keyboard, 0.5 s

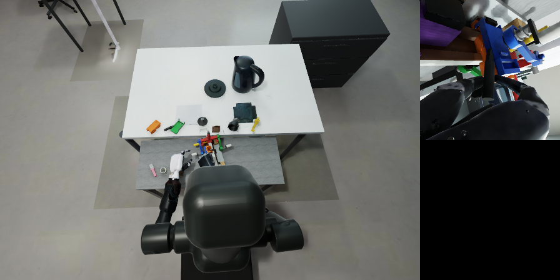R -26 1056 362, 26 52 81, -85 -27 45, 12, tips -2 103 165, -2 140 179, -10 98 117, -31 99 119, -48 100 120. L -134 1069 366, 61 60 52, -20 -52 83, 43, tips -7 105 159, -6 172 168, 8 110 110, 33 113 109, 41 114 111. Camera 1092, -1 92 40, 100 2 0

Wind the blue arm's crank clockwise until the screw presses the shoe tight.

R> x12 L> d8 f9 w10 e1 j1 x4
